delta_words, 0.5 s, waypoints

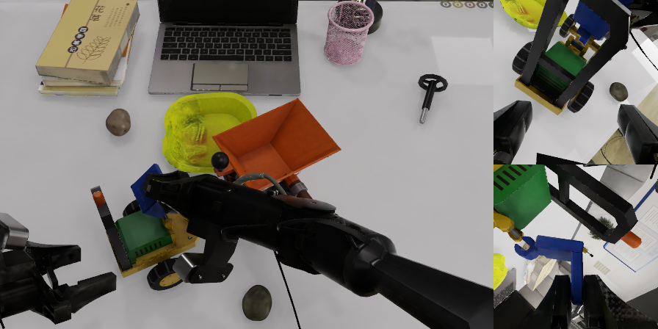R -108 540 335, -79 36 49, -55 -77 -32, 9. L -205 609 253, 73 49 48, 68 -43 -59, 75. Camera 726, 0 83 56, 100 0 0

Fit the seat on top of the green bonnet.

R left 3 down 5 near 1 tipnear 1 close 9 L right 0
